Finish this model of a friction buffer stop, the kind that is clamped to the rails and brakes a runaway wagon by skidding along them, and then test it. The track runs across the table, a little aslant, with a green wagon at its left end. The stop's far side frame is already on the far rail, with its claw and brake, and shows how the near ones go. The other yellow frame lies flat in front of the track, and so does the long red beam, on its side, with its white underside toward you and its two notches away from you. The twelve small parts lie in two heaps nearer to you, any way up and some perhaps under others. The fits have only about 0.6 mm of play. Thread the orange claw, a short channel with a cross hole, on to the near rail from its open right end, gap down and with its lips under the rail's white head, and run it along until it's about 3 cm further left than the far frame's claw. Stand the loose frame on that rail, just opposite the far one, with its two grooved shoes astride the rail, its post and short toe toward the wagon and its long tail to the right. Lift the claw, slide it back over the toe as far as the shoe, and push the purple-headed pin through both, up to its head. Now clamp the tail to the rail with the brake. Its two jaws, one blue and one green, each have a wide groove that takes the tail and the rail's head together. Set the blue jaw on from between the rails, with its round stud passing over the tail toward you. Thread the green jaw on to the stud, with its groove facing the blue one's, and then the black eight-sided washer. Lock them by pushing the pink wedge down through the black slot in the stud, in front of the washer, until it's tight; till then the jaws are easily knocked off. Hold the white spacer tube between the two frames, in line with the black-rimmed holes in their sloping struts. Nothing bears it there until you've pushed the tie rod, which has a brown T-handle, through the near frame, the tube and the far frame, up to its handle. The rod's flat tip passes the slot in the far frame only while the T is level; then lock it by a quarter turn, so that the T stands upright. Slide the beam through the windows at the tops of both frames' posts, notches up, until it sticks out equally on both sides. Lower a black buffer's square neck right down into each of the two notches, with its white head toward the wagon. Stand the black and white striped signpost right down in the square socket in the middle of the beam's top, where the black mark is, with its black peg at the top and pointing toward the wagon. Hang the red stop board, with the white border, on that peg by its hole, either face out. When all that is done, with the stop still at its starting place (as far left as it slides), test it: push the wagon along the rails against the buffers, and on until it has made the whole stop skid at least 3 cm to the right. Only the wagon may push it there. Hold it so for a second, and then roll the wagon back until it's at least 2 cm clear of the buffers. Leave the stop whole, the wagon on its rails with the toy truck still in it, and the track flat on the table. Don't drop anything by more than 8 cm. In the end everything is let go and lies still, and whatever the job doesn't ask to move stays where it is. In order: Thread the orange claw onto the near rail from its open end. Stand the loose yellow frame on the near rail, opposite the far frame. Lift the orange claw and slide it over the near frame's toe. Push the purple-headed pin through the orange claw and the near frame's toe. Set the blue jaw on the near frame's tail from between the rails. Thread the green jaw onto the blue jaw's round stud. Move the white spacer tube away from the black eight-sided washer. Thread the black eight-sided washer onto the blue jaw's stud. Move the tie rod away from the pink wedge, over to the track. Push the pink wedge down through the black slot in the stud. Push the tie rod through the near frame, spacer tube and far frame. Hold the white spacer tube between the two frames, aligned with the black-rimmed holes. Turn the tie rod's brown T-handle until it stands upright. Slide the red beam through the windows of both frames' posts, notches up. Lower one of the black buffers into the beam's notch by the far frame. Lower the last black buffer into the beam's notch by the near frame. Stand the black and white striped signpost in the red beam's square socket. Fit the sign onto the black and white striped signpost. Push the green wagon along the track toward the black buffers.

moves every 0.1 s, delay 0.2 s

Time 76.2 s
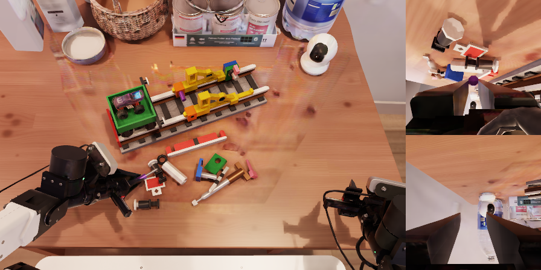C564 R584661304516558580402501520031 L469683313566564539439516577011

L508504508486483508490
L508503509487482509490
L509503509488482509490
L509503509489481510490
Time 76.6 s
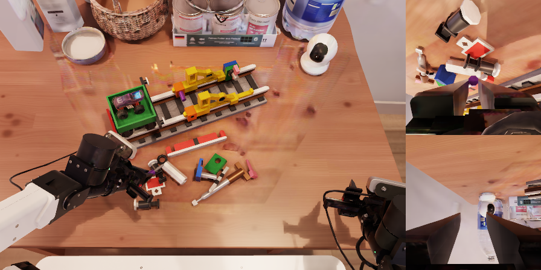C564 R584661304516558580402501520031 L474683316552577537424522561011

L509504509490481511490
L509504510492481512490
L509504510494480513490
L509503510496480513490
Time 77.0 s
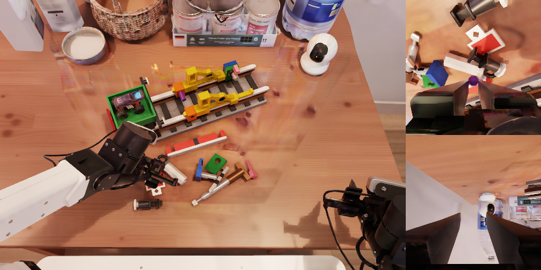C564 R584661304516558580402501520031 L480683319535587535411518542011

L509503510497480514490
L508503511499480514490
L508503511501481515490
L508503512504481515490
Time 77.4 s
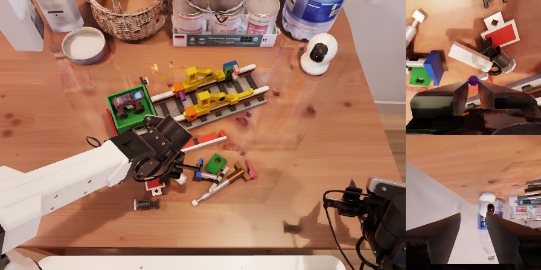C564 R584661304516558580402501520031 L486684323513593535402506521011

L508502512506482515490
L507502513509482515490
L506501513510483516490
L506501514512485515490
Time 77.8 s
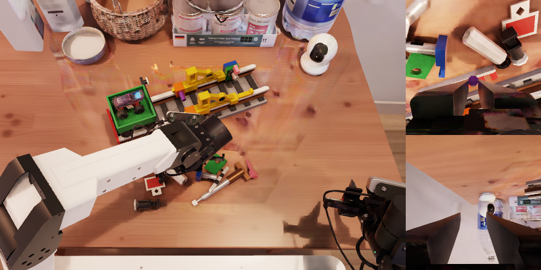C564 R584661304516558580402501520031 L493684328491591540401490501011

L505500514514486515490
L504500514517488514490
L504499514519489514490
L504498516520491512490
